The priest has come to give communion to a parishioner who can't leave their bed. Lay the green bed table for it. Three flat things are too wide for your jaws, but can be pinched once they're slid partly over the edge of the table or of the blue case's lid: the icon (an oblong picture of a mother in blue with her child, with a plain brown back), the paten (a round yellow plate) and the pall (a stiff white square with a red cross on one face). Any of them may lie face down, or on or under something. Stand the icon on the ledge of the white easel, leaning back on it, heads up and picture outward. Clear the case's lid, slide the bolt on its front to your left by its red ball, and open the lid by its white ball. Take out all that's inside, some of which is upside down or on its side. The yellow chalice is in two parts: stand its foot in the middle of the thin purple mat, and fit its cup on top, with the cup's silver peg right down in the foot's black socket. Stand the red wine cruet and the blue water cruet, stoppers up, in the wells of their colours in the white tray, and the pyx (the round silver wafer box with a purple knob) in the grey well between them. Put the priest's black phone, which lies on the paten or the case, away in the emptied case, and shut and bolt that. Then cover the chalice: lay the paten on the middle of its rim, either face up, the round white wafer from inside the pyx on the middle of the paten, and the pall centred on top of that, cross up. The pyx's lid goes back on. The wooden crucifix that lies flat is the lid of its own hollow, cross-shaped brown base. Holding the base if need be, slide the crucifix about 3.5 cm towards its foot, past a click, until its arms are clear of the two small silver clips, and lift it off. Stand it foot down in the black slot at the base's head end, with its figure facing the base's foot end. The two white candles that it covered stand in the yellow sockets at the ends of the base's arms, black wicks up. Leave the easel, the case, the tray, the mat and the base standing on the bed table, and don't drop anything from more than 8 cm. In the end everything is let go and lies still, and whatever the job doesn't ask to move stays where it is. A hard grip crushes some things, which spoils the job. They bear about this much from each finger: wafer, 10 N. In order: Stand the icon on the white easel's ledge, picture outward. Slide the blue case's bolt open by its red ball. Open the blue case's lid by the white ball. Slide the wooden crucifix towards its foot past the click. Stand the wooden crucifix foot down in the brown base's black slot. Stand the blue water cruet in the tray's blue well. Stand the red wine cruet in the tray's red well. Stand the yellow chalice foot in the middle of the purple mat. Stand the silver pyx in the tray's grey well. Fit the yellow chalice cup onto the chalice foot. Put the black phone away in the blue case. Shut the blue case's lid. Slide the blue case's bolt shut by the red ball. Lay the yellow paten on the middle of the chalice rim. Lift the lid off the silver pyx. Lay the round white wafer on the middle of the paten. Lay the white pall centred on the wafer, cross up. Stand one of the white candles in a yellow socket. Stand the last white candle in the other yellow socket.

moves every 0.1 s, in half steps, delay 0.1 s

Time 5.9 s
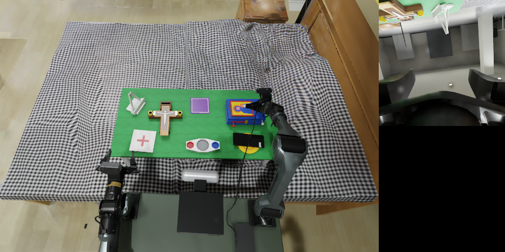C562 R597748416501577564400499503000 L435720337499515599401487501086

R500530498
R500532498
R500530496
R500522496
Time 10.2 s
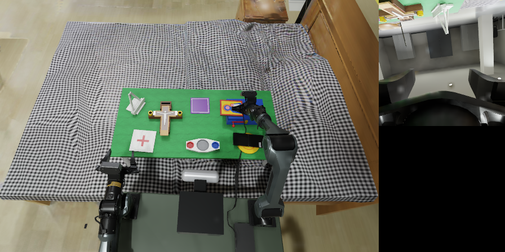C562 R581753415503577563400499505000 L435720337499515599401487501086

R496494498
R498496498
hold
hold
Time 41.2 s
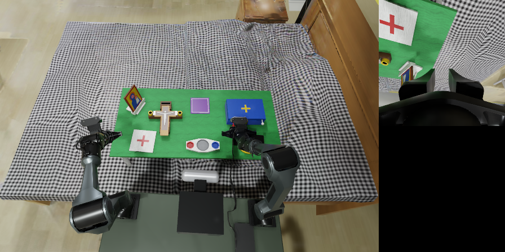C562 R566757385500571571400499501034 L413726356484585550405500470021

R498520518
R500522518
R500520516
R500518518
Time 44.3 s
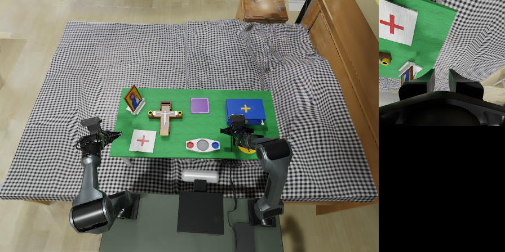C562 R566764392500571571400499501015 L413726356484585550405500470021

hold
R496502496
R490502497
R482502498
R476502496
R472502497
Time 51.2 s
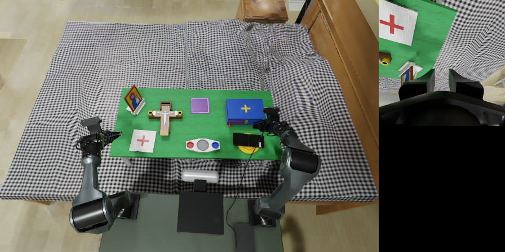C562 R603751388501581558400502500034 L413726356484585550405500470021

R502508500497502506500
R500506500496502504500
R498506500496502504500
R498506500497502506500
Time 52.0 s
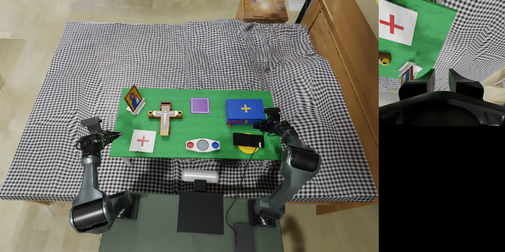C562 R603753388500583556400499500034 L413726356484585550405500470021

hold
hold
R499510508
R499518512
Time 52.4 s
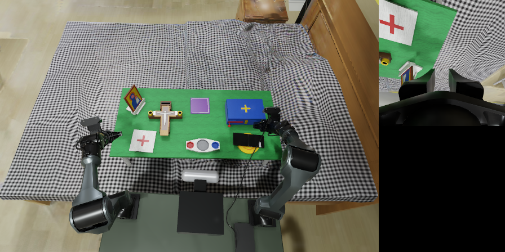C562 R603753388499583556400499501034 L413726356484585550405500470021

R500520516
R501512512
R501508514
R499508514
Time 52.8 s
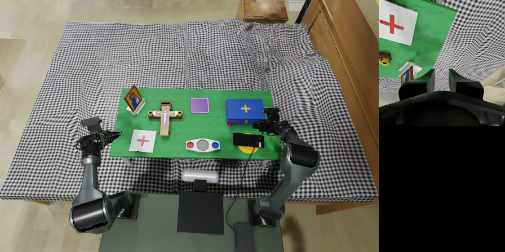C562 R603756389498583555400498501034 L413726356484585550405500470021

R499510514
R497510514
R497508514
R497504512
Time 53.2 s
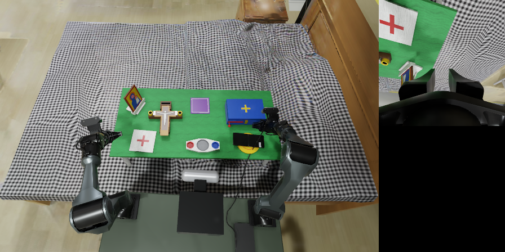C562 R604759391499583556400498501034 L413726356484585550405500470021

R497500508
R497496506
R494494505
R494494505
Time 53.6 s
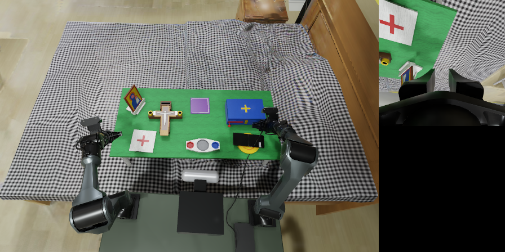C562 R604760392499583556400498501034 L413726356484585550405500470021

R494496503
R496496502
R498496502
hold
hold
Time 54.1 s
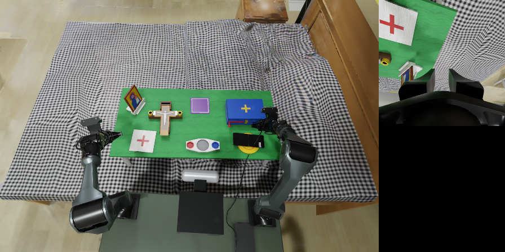C562 R603759392499583556400499501034 L413726356484585550405500470021

hold
R500498500502498498495
R500498500502498498495
R500498500500498500492
R500500496500500500492
R500502496498502502492
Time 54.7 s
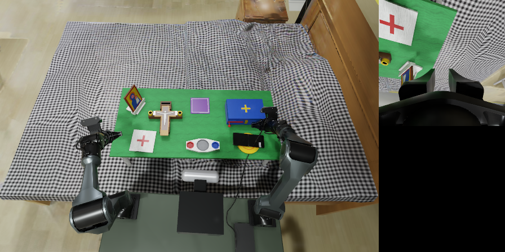C562 R604759393500582557400500500025 L413726356484585550405500470021

R500502496498500500492
R500502496498500500492
R498502498500500500493
R498502498500500502494
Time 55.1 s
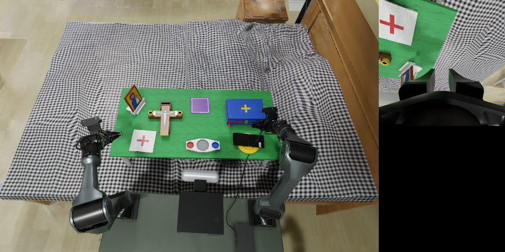C562 R604759393500582557400500500015 L413726356484585550405500470021

R498502498500500502495
R500502498500500502495
R498502498498500500506
hold
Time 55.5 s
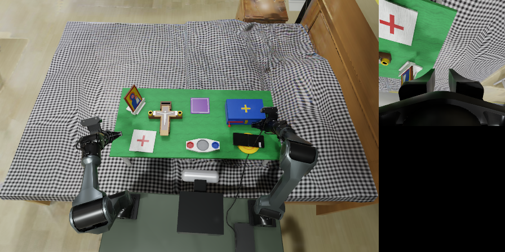C562 R604759393500582557400500500015 L413726356484585550405500470021

hold
hold
R503478506502500502500
R505456512506500501500
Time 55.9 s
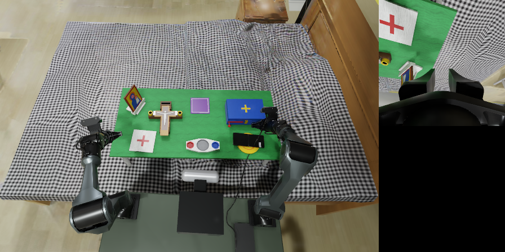C562 R604759393500582557400500500015 L413726356484585550405500470021

R506432520510500501500
R507418527512500499500
R508412535514500499500
R508408543516500498500
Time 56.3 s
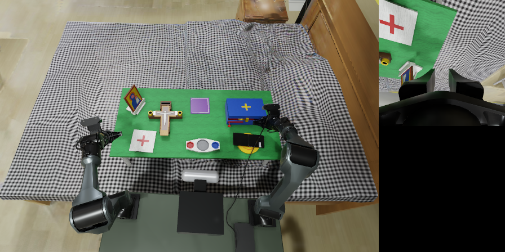C562 R604752394498581558400498500015 L413726356484585550405500470021

R509406551518500498500
R508404560520502496500
R511404567522504496500
R511404571523504494500
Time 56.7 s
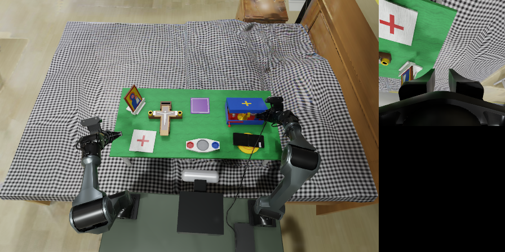C562 R604741398497580560400497498015 L413726356484585550405500470021

R512406579523504494500
R512412581524504496500
R510420581522504496500
R508422586522504496500
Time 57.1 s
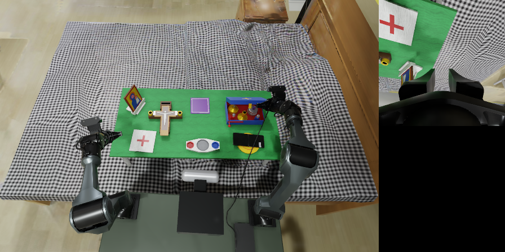C562 R604730408497575566400498498015 L413726356484585550405500470021

R509424592522504496500
R509426596524504496500
R510430600524504496500
R508432602526504495500
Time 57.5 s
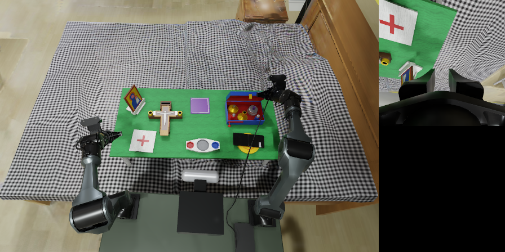C562 R604724420497573569400498499015 L413726356484585550405500470021

R507440576522504496500
R510444577524504496500
R508442586524502496500
R507442574524502496500
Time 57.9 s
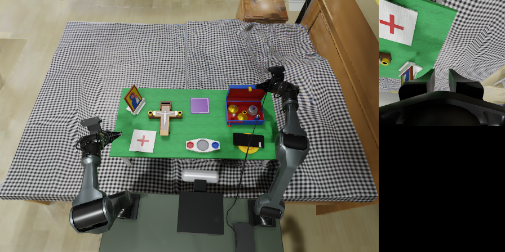C562 R604723432498570571400498499015 L413726356484585550405500470021

R508446578526504495500
R508446584526504495500
R508446578526504495500
R505460556526504495500
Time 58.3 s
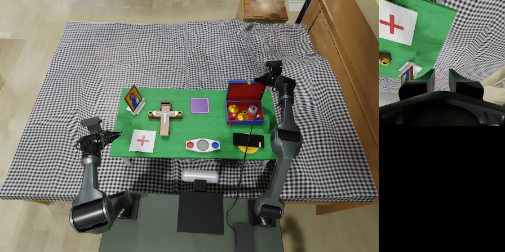C562 R604724443498568573400498499015 L413726356484585550405500470021

R506468540526502495500
R505474534524502496500
R503480530522502496500
R503484526520502496500
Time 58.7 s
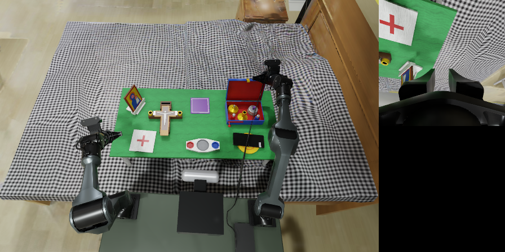C562 R604726448498565576400498499015 L413726356484585550405500470021

R502486522518502496500
R502490518514502497500
R502492516512502497500
R499496514510500499500
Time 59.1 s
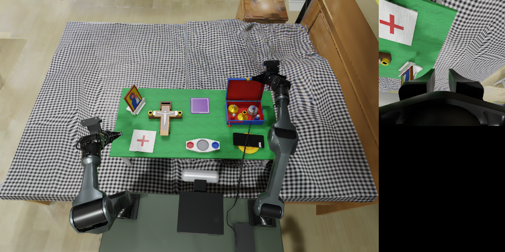C562 R604727450499561579400499500015 L413726356484585550405500470021

R499500514510500499500
R499500512508500497500
R499496508506502497500
R501496506
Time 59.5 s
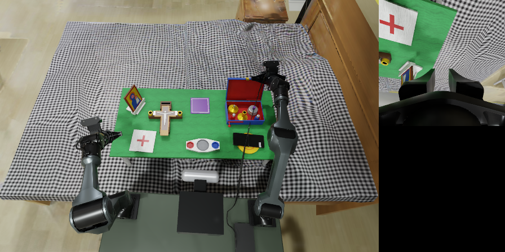C562 R604728451499559581400499500015 L413726356484585550405500470021

R500494504
R498494504
R498494504
R500494504
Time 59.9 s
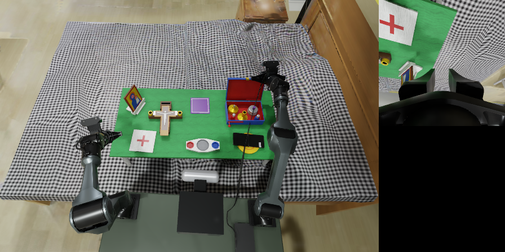C562 R604728452500559581400499500015 L413726356484585550405500470021

R500494502
R500494502
R500494502
R500494500
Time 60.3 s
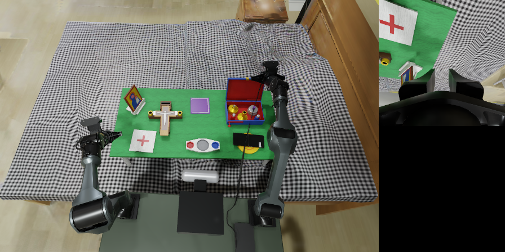C562 R604728452500558581400500501015 L413726356484585550405500470021

R500494500
R500494500
R500494500
R500496500
R500496500
R500494500
R500496500
R500496500
R500496500
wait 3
R500498500502500500520
R500496500502500500520
R500492502502500500511
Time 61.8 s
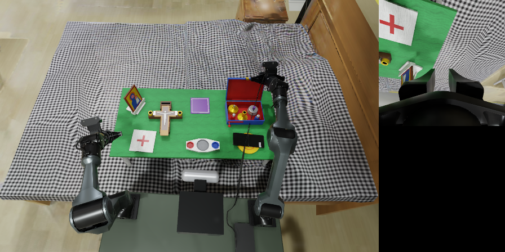C562 R603730451500560580400500500028 L413726356484585550405500470021

R503476508506500501500
R505474508508500501500
R505480506506500499500
R504486504
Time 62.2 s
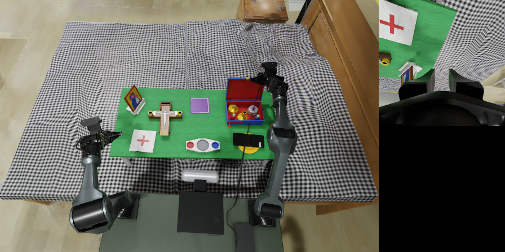C562 R603730451499560580400500499034 L413726356484585550405500470021

R506488503
R507482491
R506478477
R505474467
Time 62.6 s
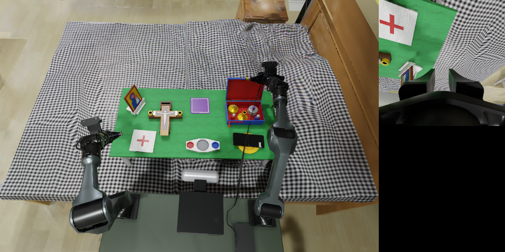C562 R603729451499559581400500499034 L413726356484585550405500470021

R506474463
R505484473
R507496485
R505506493
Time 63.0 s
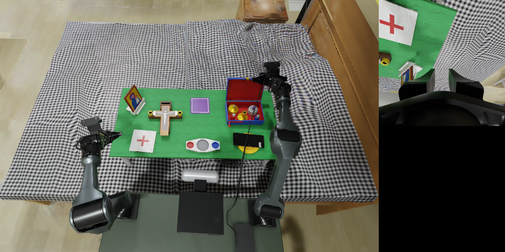C562 R603723446499558582400500499034 L413726356484585550405500470021

R504510496
R504510498
R504510498
R504508498
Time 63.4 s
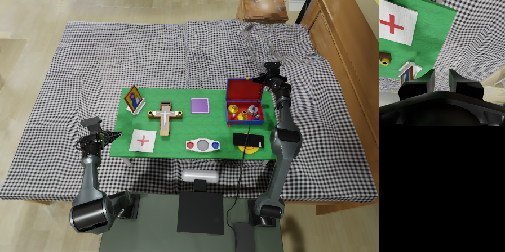C562 R603724446499558582400500499034 L413726356484585550405500470021

R502506498
hold
hold
hold
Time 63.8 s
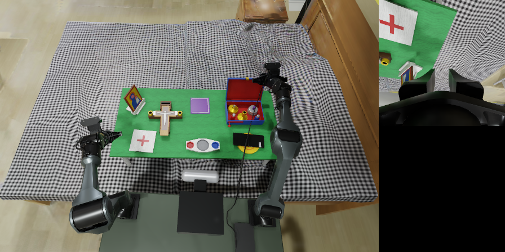C562 R603724446500558581400500499034 L413726356484585550405500470021

hold
R485480495496498504495 L521508510496502498540
R471460491495496509495 L540518520492504499540
R446448485491494511492 L559526530488506497526
R426444481489490513492 L566530536486506497507
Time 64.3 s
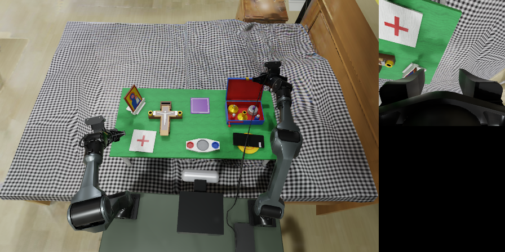C562 R602722445498560580400497499028 L417728358486586549404499473057

R415452478487490513492 L566528536484506498500
R405468475485488514492 L565530532482508498500
R403480471483488514492 L565530530478508498500
R401488472483488514493 L567532530478508498500
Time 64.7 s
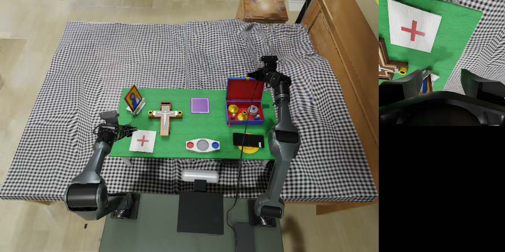C562 R590714442490563577401490495016 L429733365490590542402499478061

R432494479487492509494 L544522516482504500500
R432498479489492507495 L544520516482506500500
R425502475487492509495 L550522517480508500500
R411504471485490512495 L563526524476510498500
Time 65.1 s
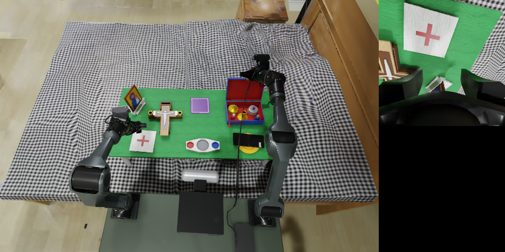C562 R579712439483566573402484492004 L438737370492594535401498483061

R429508477487492509500 L545518512482506500500
R425512475487492509500 L545518510480504498500
R419516474487492511500 L551520511478506498500
R411520471485492514500 L564524516476508498500
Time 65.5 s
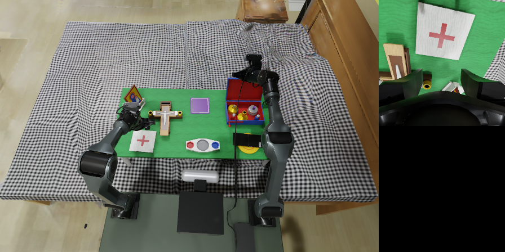C562 R568711436477569569403479489000 L447742376495596526401498489061

R429520475485492510506 L547514505480506498500
R425526473485492510500 L547512503482506498500
R421528472483492512500 L551512509480506498500
R409532469483490514500 L564516514478510498500
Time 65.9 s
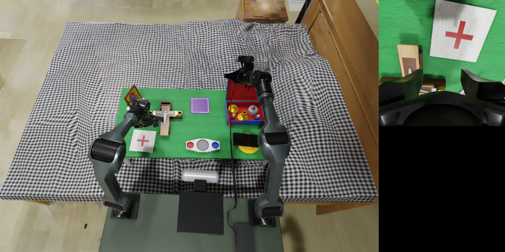C562 R557712433472570565404474487000 L456747381497598518400499492061

R427528473485492510500 L544508502482506500500
R425534471483492510500 L544504502482506500500
R423538469483492512500 L551504505482506500500
R412544466481490512500 L563506512480508500500
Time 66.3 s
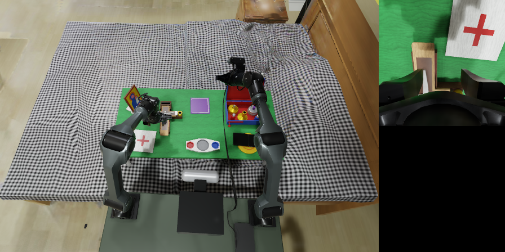C562 R546714430466571562406468485000 L466752386499599511400499497061

R429540471483492510500 L544498500484504500500
R429542473485492510500 L519486486488502499500
R425550471483492510500 L500474478492500501500
R412556468481490512500 L494470478
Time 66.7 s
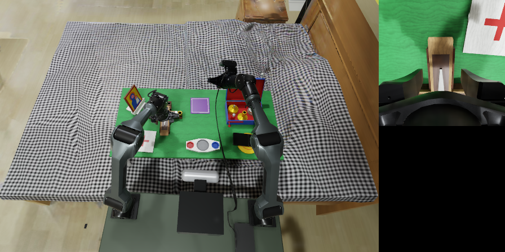C562 R536716426461572557409463483000 L473756390499600506400499500061

R431548475485492510500 L494470480
R431550475485492510500 L494470480
R429554475483492510500 L494472482
R417560470481492512500 L497476488
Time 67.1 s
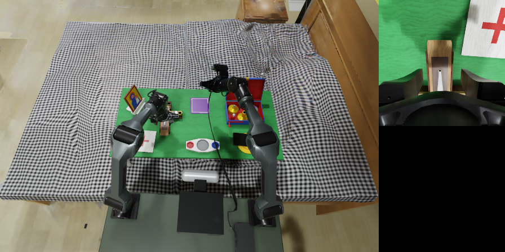C562 R525721423455573552411458482000 L472755388498600503400499499061

R433550472485492510500 L499484494
R431550473485492510500 L500494496
R429556473485492510500
R421566470483490512500
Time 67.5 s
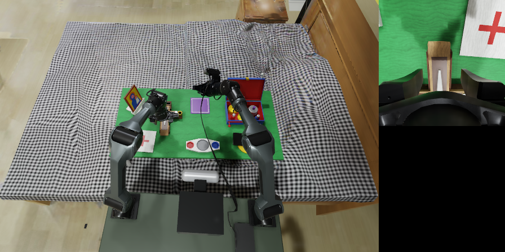C562 R516727420450573547414453482000 L472752387499600503400499499061

R437554472485492510500
R439558472485490510500
R437564470485490510500
R433570468483490510500
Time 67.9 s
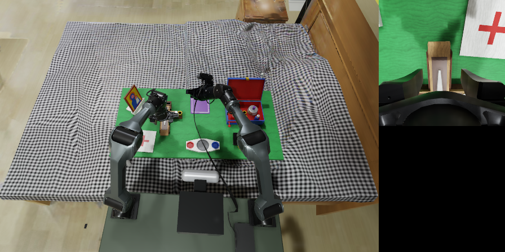C562 R507733418445572543417447482000 L472752387499600503400499499061

R443562469485490508500
R451558471486490505500
R461550476488490505500
R466546477489492507500
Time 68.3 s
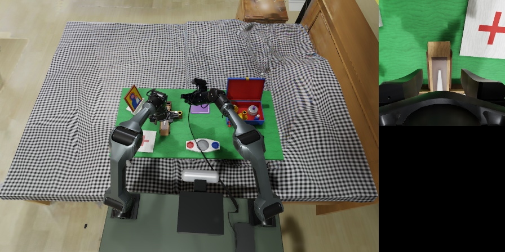C562 R500742416442572538419443483000 L472752387499600503400499499061

R467544475488492505500
R469538475490492505500
R471534475490490503500
R473534474490490503500
